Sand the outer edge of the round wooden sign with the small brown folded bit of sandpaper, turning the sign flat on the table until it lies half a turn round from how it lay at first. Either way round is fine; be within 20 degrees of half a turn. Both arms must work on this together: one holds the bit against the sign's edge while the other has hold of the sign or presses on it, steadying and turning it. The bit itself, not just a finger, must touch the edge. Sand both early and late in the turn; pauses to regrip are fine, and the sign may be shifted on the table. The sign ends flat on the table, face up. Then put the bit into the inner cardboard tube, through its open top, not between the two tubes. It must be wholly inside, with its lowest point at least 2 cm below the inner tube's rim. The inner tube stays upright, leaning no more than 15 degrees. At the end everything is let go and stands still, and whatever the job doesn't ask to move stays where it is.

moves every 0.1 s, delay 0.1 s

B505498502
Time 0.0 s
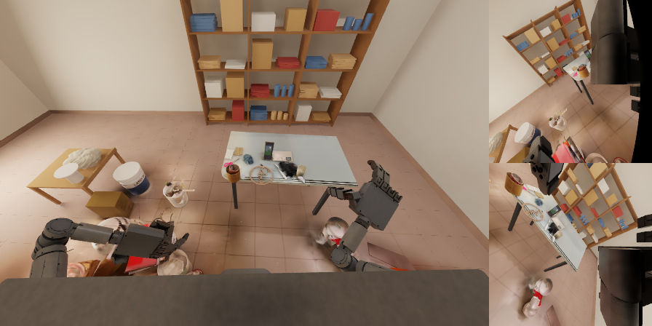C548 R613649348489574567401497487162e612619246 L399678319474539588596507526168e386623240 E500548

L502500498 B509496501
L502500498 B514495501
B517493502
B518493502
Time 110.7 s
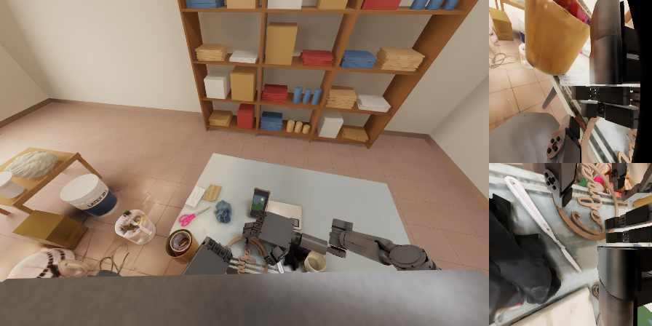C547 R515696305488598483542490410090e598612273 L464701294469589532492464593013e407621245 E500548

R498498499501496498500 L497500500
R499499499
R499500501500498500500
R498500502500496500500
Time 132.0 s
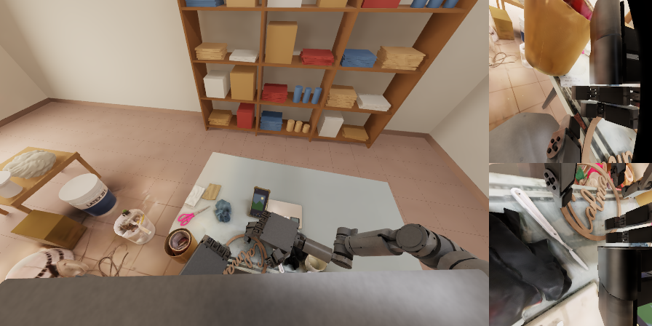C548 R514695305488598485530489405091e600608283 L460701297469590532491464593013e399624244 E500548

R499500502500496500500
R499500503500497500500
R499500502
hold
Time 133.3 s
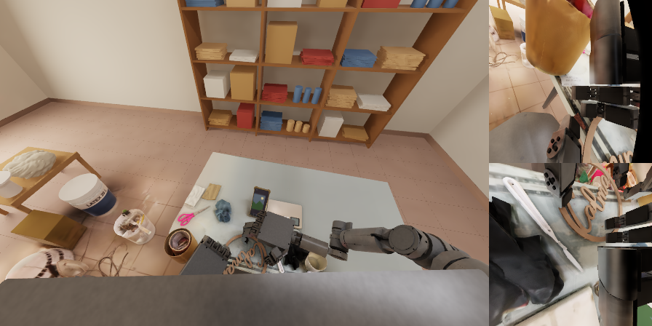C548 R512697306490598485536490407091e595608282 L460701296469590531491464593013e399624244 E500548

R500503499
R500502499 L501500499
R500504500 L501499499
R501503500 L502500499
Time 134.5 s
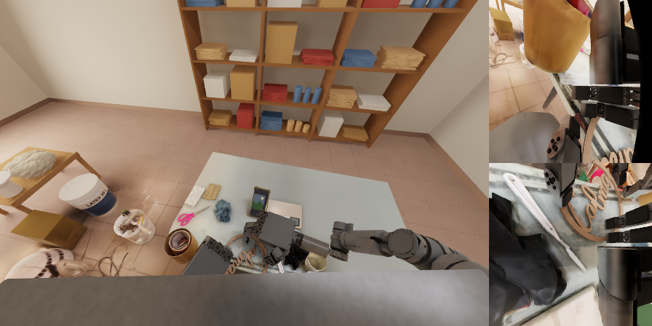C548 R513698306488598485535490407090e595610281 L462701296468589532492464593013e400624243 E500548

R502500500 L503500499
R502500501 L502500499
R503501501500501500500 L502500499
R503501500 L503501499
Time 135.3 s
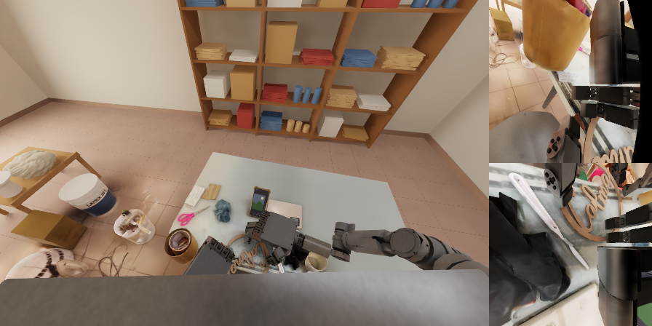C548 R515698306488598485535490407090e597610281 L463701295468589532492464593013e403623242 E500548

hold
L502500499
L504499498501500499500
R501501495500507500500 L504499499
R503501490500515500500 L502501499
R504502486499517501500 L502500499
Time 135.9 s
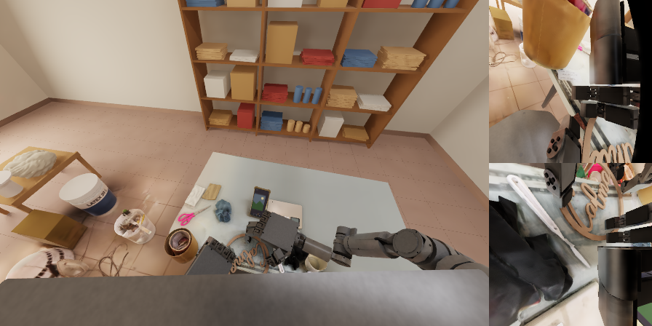C548 R515698306488598488527491404090e599611280 L464701295469589532492464593013e404623242 E500548

R502501485499516501500 L502500500
R502501485499516500500
R501501486499517501500 L501501499
R500501487499517501500 L497500500
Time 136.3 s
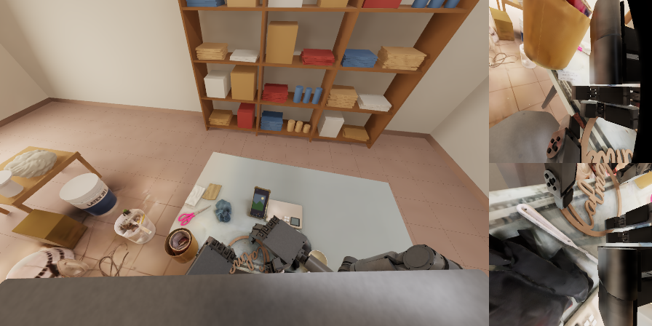C548 R517698301485598492501492400090e603616271 L465701295468589533492463593013e405623241 E500548

R499501486498516500500 L493500502
R497501486498516501500 L491501502
R496501487499517501500 L491500502
R496501487500516500500 L493500502
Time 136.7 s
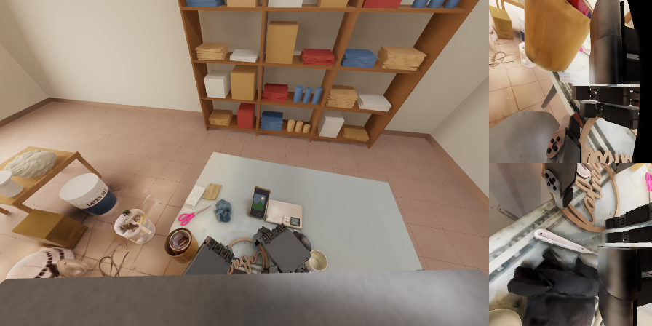C548 R516698295482598496473491404090e598622257 L462701296470590533492463593013e401624242 E500548

R495501487500516500500 L494501501
R496497492499509500500 L497500500
R497493496
R500494500500492501500
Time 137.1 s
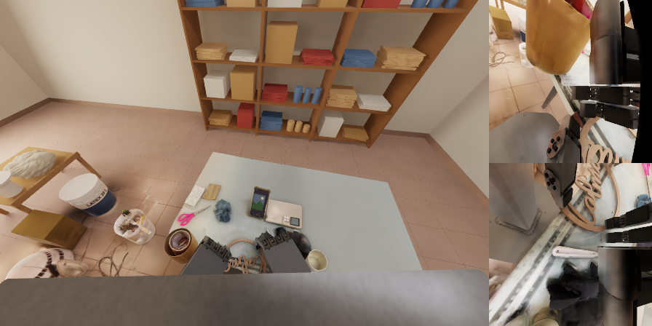C548 R515697291482598497460490409090e592624250 L461701296470590533492464593013e399624243 E500548

R501495502500485501500
R505497509500484500500
R504499513500484500500
R503500510501491499500
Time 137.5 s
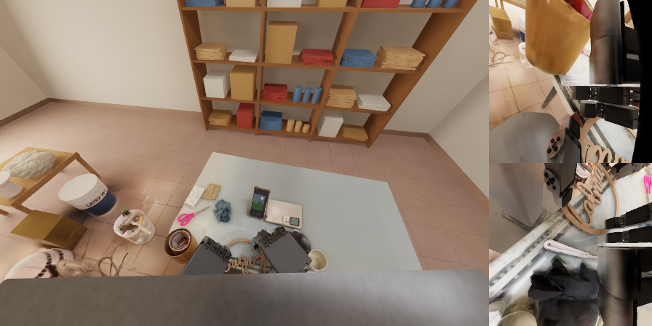C548 R515695293482598493480489403090e601621260 L461701296470590533492463593013e399624243 E500548

R502500509501492499500
R501500509500489500500
R502499510501490500500
R501500508500490500500
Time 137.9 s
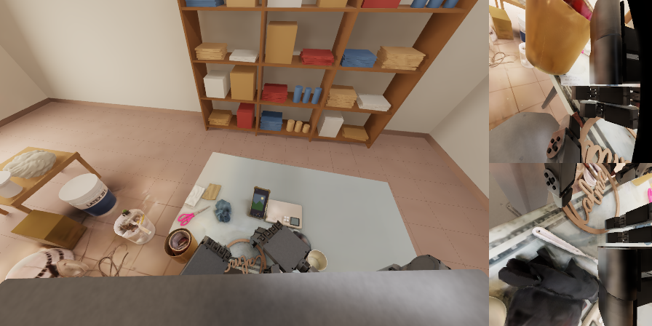C548 R516695297484598491497491401090e605617269 L461701296470590533492463593013e399624243 E500548

R500500509500491500500
R500500508501492500500 Le498501495
R500499507501493500500 Le498501495
R500499506500493500500
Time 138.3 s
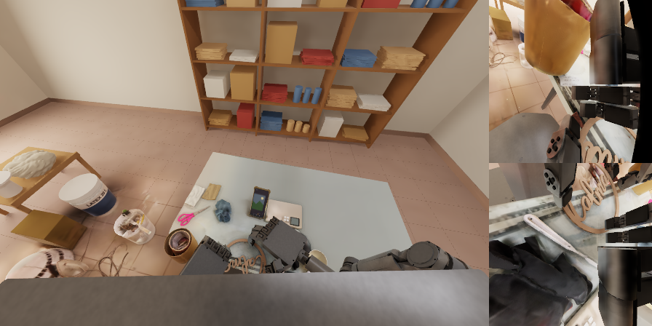C548 R516695299485598489508490401090e606614275 L461701296469589533492463593013e399624243 E500548

R499500505500493500500
R499500506501494499500
R499500505501495500500
R499500504500496501500
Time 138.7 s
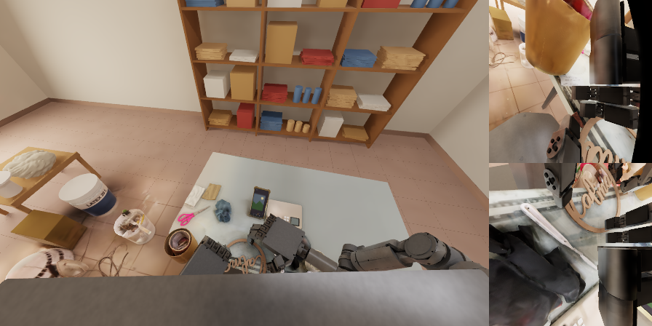C548 R516695301486598487519490402090e605611279 L461701296469589533492463593013e399624242 E500548

R500500503500496500500
R499500503500497500500
R499500503500497500500
R499500502500496500500
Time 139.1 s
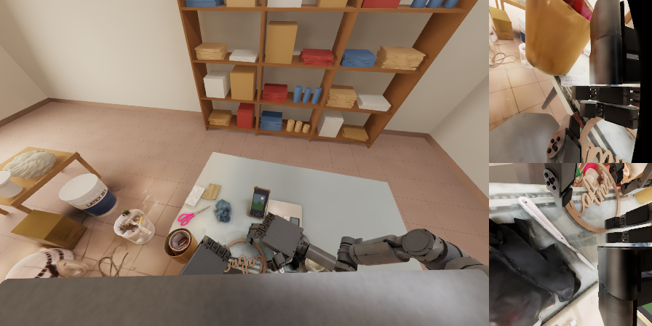C548 R516695302487598486524490403090e603609281 L460701296469589533492463593013e398624242 E500548

R499500503500497500500
R498500503500497500500
R499500502500497500500
R499500502501497500500
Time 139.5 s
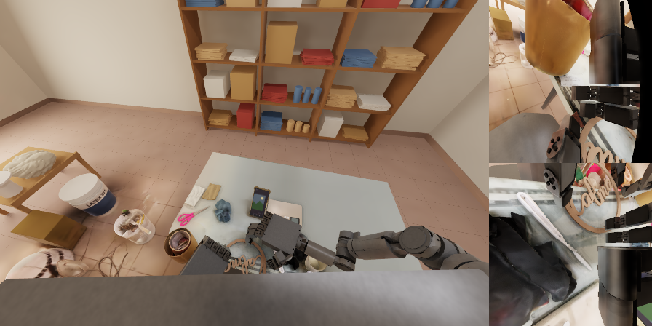C548 R516695303487598486528490405090e602608282 L460701296469589533492463593013e398624242 E500548

R499500502500497500500
R499500502500497500500
R499500503500496500500
R499500503500496500500
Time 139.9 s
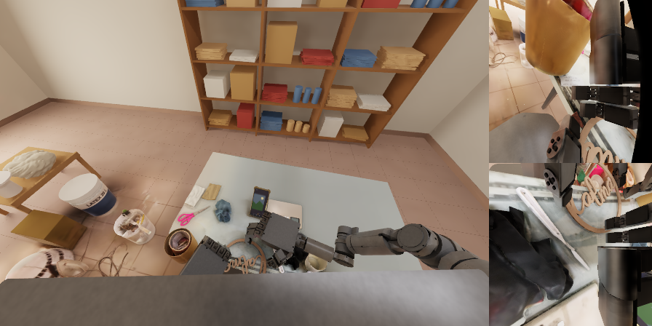C548 R515695304488598485533489406090e601608283 L460701296469589533492463593013e398624242 E500548

R499500503
hold
hold
hold
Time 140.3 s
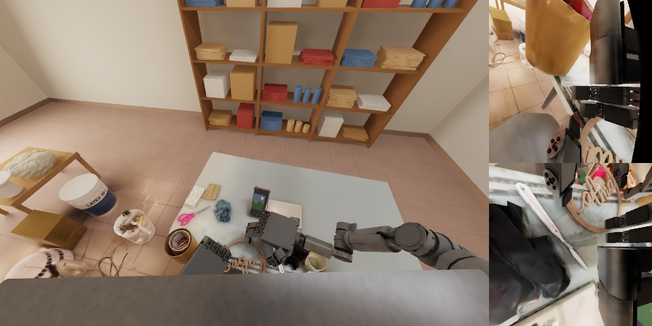C548 R515695305489598485535490407090e599607283 L460701296469589533492463593013e398624242 E500548

hold
R495502496 L500501500
R491503491
R490503490 L499500500
R490504490 L499500500
R492503492
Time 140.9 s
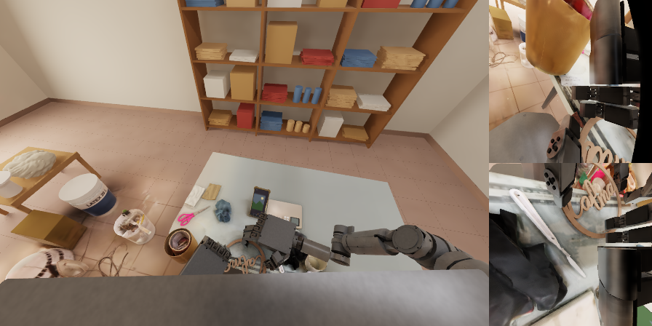C548 R511696301489598485536490407090e597609282 L460701296470590532492464593013e398624242 E500548

R496503496
R499505499 L499501501
R500505500
R500504500
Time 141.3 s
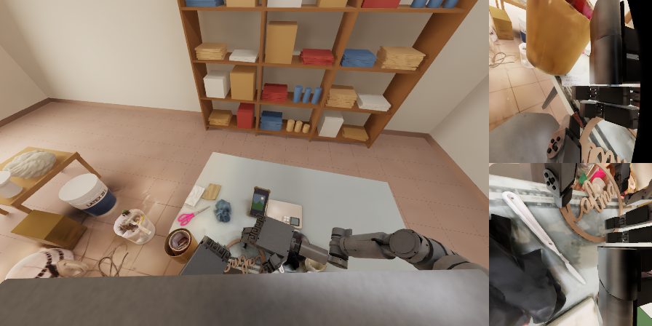C548 R510697301489598485535490407090e596610281 L460701296469590532492464593013e398624242 E500548

R503502503
R505501506 L499500500
R505501506
R506501506
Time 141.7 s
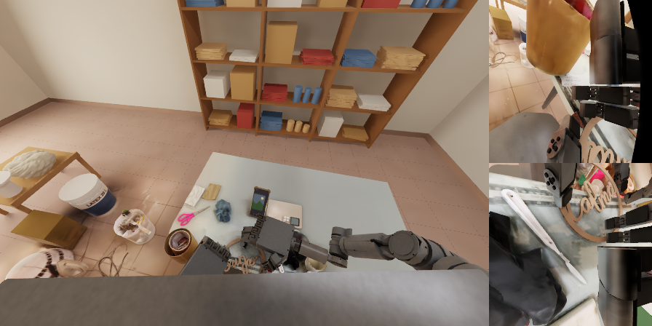C548 R511698301488598484535489407090e595610280 L460701296470590532492464593013e398624242 E500548

R505501506
R505501506 L499500501
R504501505 L499500501499500501500
R503501504 L502501499
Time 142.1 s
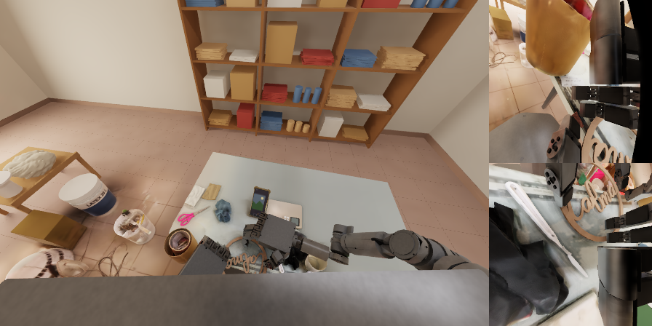C548 R513698304488598484535489407090e596610280 L460701296469589532492464593013e398624242 E500548

R502501502 L504501499
R502501502 L504500499
R502501502 L504500499
R502501502 L503501500
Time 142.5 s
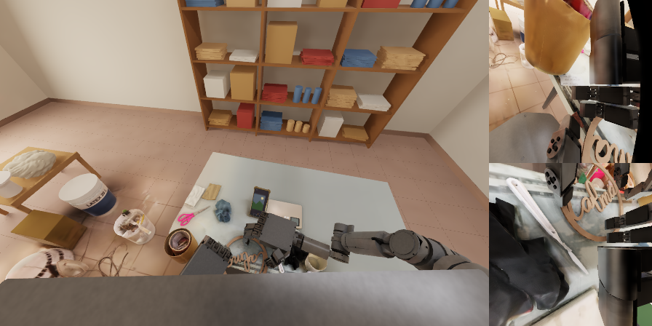C548 R513698305488598484535489407090e596610280 L461701296469589532492464593013e399624242 E500548

R502501501 L503501500
R501501501 L503501499
R501501502 L502501499
R501501501 L502500499
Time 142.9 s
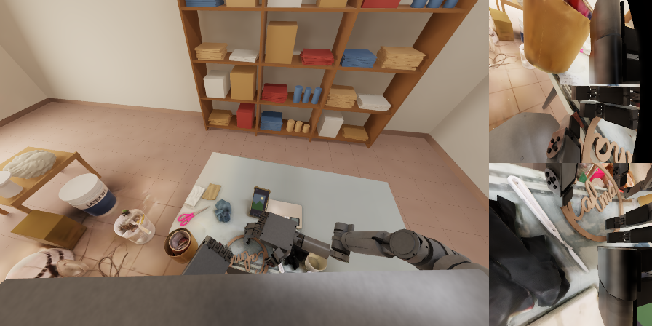C548 R514698305488598484535489407090e596610281 L462701296468589532492463593013e400624242 E500548

R501501501500501500500 L503500499
R501501501 L503501499
R501501502 L502501500
R501501501 L502501500
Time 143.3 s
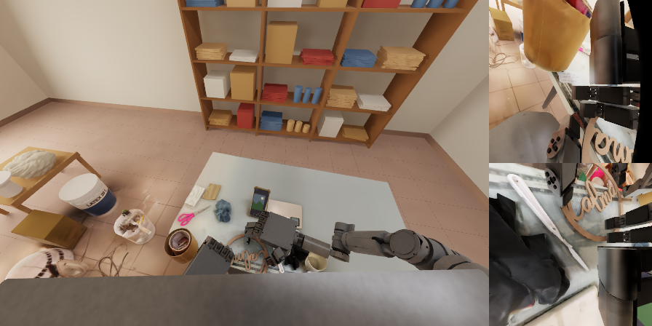C548 R514698306488598484535489407090e596610281 L463701296468589532492464593013e402624241 E500548

R501501501 L502501499
R501500501 L502501499
R501500501 L503500499
R501501502 L503500499
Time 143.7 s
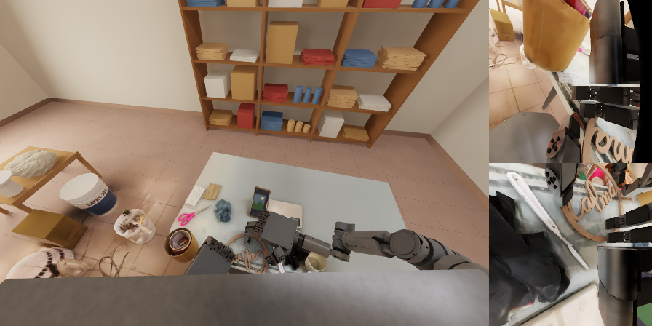C548 R515698306488598484535490407090e596610281 L464701296467589533492463593013e403624241 E500548

L502501499
hold
hold
hold
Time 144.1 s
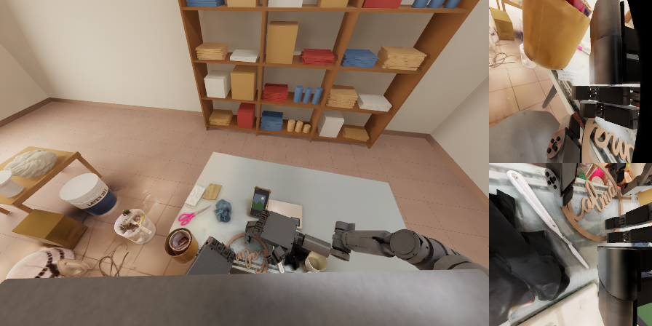C548 R515698307488598484534490407090e596610281 L465701295468589532492464593013e404623241 E500548

hold
hold
hold
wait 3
R502501497500505499500
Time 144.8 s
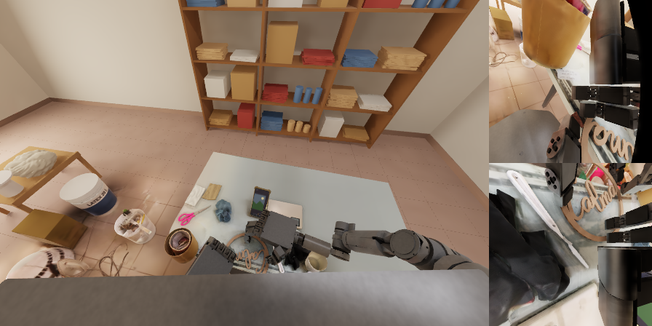C548 R515698307488598484534490407090e597610280 L465701295469590532492464593013e404623241 E500548

R503501493500509499500
R503500493500509501500
R502501493499508501500
R501502493499508500500
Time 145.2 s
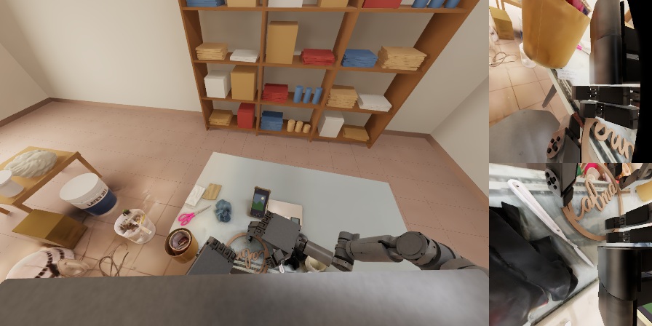C548 R516698305486598487522491403090e601611278 L465701295469590532492464593013e404623241 E500548

R501501494500507500500
R501501494500506500500
R501501495499506500500
R501501495499505500500
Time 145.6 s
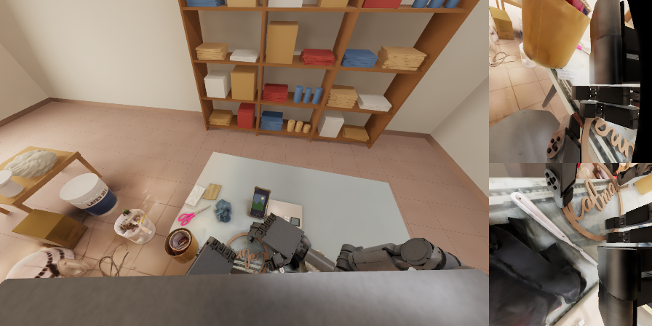C548 R516698303485598489512490401090e603614275 L465701295469590532492464593013e404623241 E500548

R501501496500504500500 L501501500
R501501496500503500500
R501501497500503500500
R500501497500504500500
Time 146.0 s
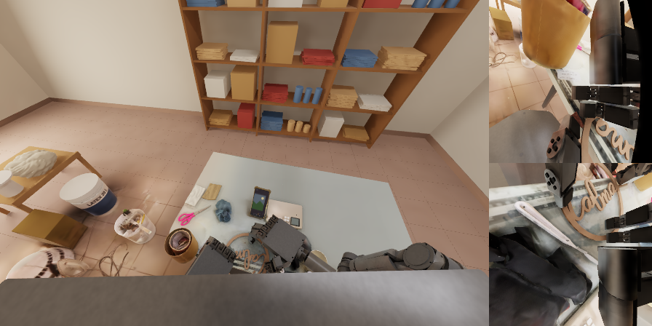C548 R516698301484598490507491401090e603615273 L465701295469589532492464593013e404623241 E500548

R500501496499504500500
R500501496499503500500
R500501497500503500500
R500501497500503500500
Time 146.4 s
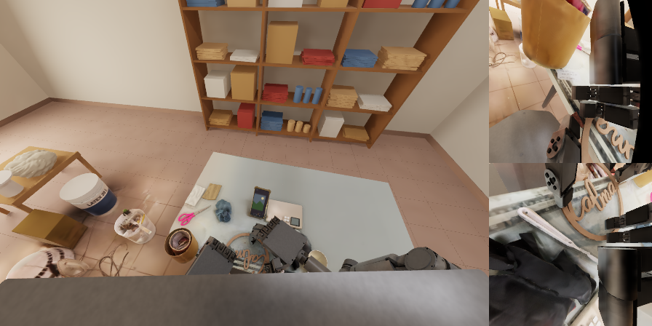C548 R516698300484598490501490400090e604616271 L465701295469589532493464593013e404623241 E500548

R500501497500503500500
R500501497500503500500 Le501500495
R500501497500503500500 Le501500494
R501501497500503500500
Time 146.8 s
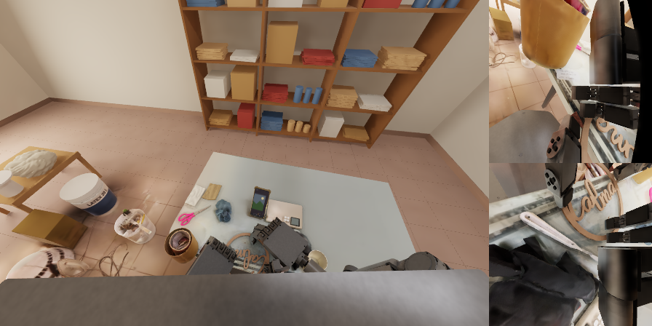C548 R516698300483598491496491401090e603617269 L465701295469589532492464593013e404623240 E500548

R501501496500503500500
R500501497
hold
hold
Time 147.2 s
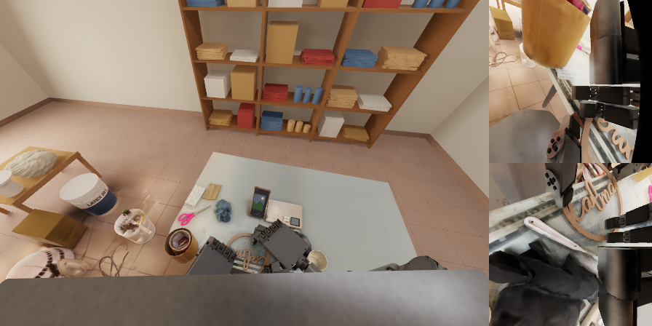C548 R517698299483598492494491401090e603618267 L465701295469589532492464593013e404623240 E500548

hold
hold
R500497500
R500493500
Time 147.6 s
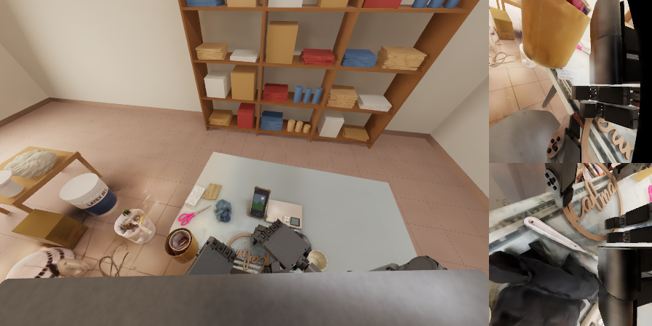C548 R517698298484598492494491401090e604618268 L465701295469589532492464593013e404623239 E500548

R499494504499496500500
R499496508499491500500
R500497508500493500500
R500498509501493500500
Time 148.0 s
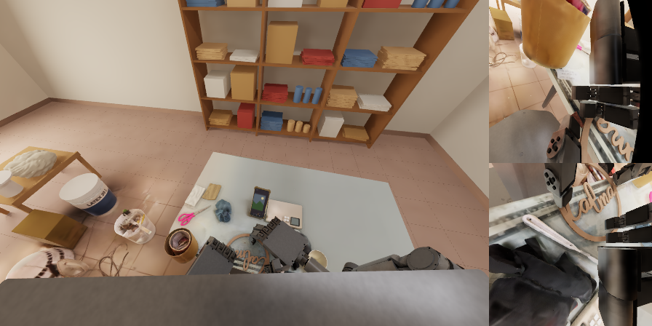C548 R516695301485598490502490401091e605615273 L465701295468589532492464593013e404623239 E500548

R499499507501490500500
R500500508501491499500
R499500508500492500500
R499500507500492500500
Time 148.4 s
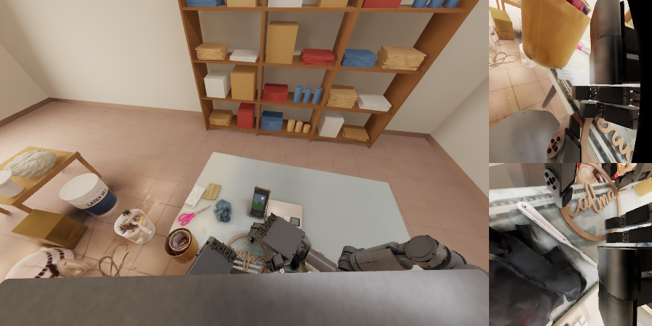C548 R516696302486598487514489402091e605612278 L465701295468589532492464593013e404623239 E500548

R499500506501493500500
R499500505501494500500
R499501504500496500500
R499501503500497500500
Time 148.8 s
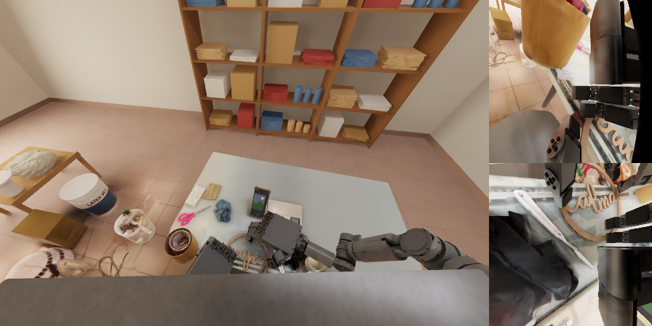C548 R516696305487598486525489404091e602609281 L465701295468589532492464593013e404623239 E500548

R499501503500496500500
R499501503500496500500
R499501503500496500500
R499502502500496500500
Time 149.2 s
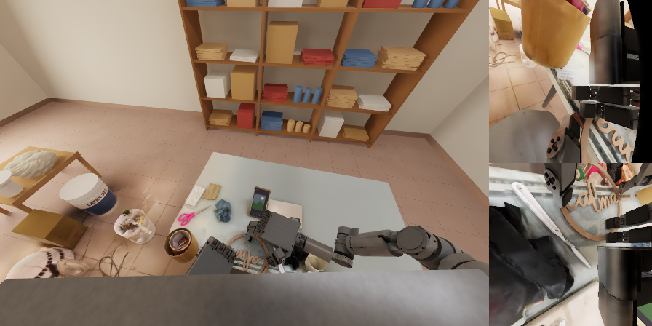C548 R516696305488598485530489405090e600609282 L465701295468589532492464593013e404623239 E500548

R499502503501497500500
R499501502500497500500
R499501502500497500500
hold
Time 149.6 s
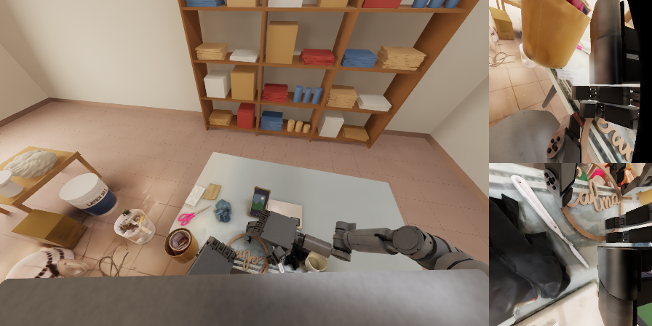C548 R515697307489598484535489407090e598609282 L465701295468589532492464593013e404623239 E500548

R499502500
R500502500
R500502500
R500503499
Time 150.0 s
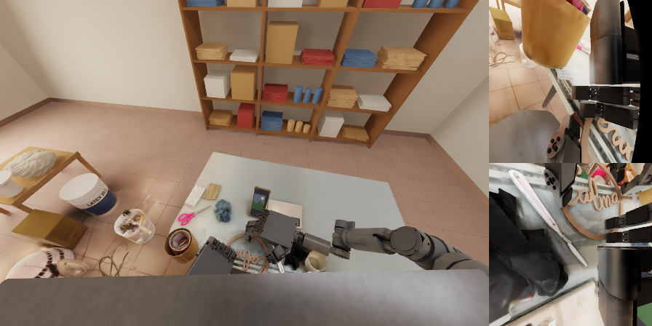C548 R515697307489598485535490407090e597609282 L465701295468589532492464593013e404623239 E500548

R500503499
R500503500
R500503500
hold
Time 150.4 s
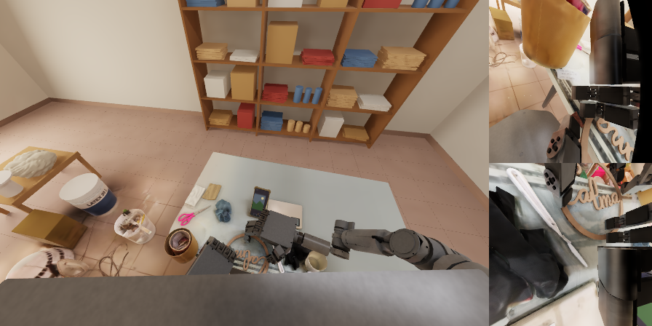C548 R515698307488598485535490407090e596610281 L465701295468589532492464593013e404623239 E500548

hold
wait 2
R501501495500506499500
R503500491500512499500 L501500500
R503500491499511501500
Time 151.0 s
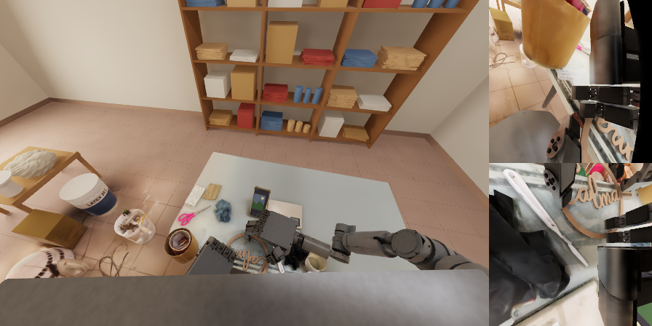C548 R515698307488598487529491405090e598610280 L465701295468589532492464593013e404623239 E500548

R502501490499510501500
R502501491500510500500
R502501492499510500500
R501501493499508500500
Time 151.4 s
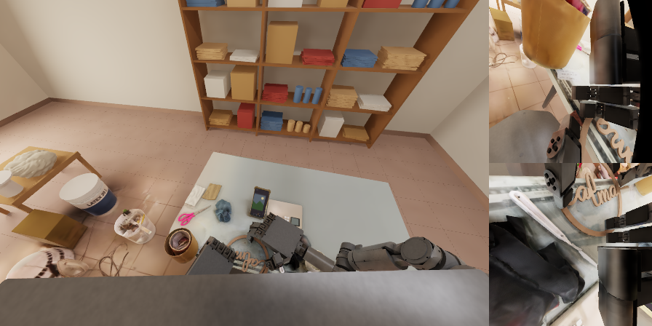C548 R516698303486598489512491401090e603613275 L465701295468589532492464593013e404623239 E500548

R500501492499507501500
R500501493499507501500
R501501494499506500500
R500501494500505500500
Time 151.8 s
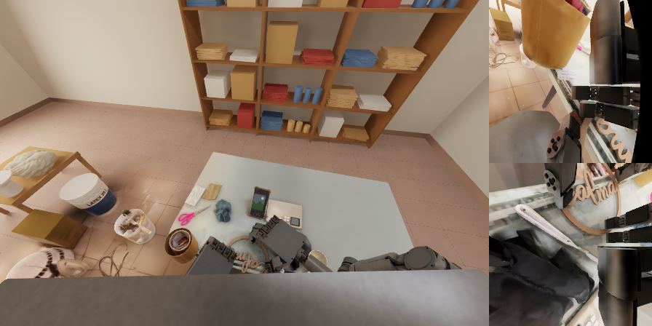C548 R516698301485598490503491400090e604616271 L465701295468589532492464593012e404623239 E500548

R500501494500505500500
R500501496499505500500 L501501500
R500500497499503500500 Le504500496
R500501496500503500500
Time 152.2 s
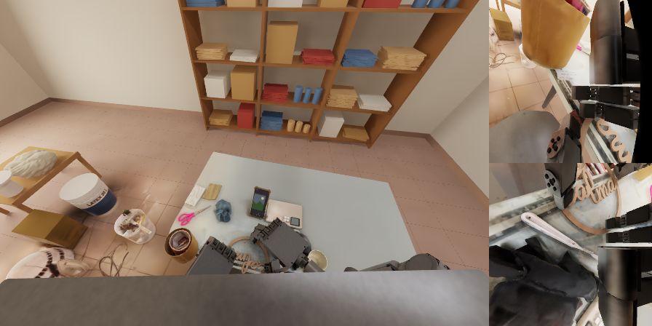C548 R517698300485598492495491401090e603618268 L465701295468589532492463593012e404623239 E500548

R499501496500504500500
R499501496500503500500
R500500496499503501500
R500500497499503501500
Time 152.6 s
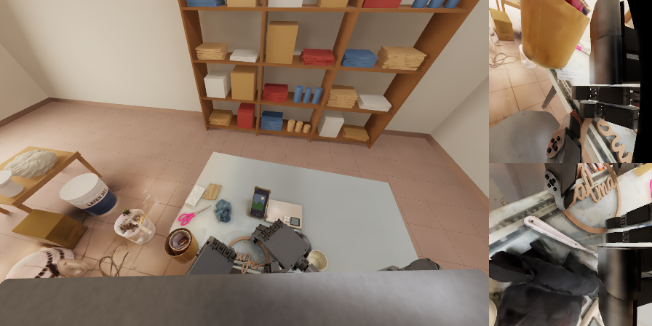C548 R517698299484599493490491401089e603619265 L465701295468589532492463593012e404623239 E500548

R499501497500503500500
R499501497500503500500
R499501496499503500500
R499501496500503500500
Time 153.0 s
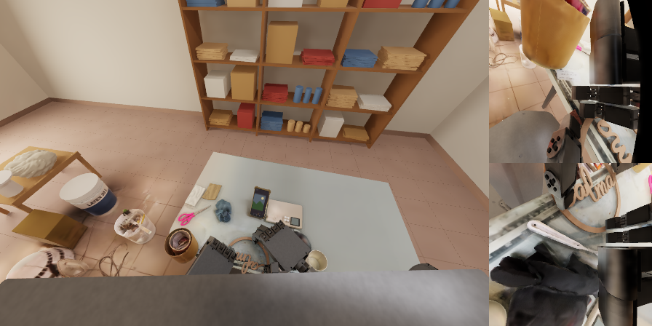C548 R517698298484599494485492402089e602620263 L465701295468589532492463593012e404623239 E500548

R499500496500503501500
R499500496499503501500
R499501497
R499501498
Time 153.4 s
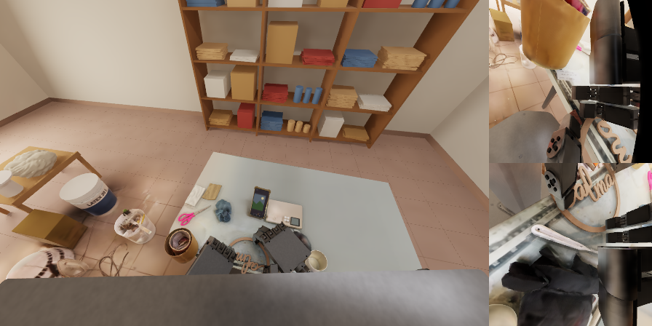C548 R517698297484598495480491402089e601621261 L465701295468589533492463593012e404623238 E500548

hold
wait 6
L498499500
L496497501501500499500
L494496502
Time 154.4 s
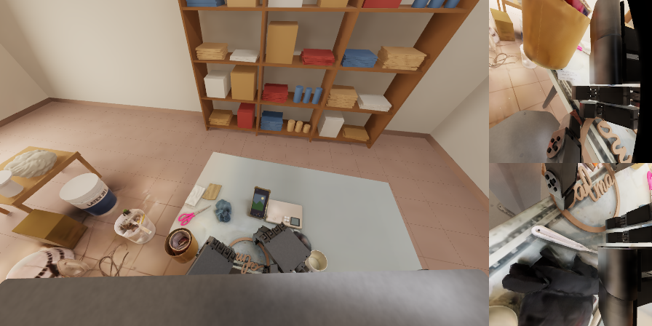C548 R517698297483598494481491402089e601621261 L465701295468589532492464593012e403624239 E500548

L492496501
L495493501
L498491501
L499495502
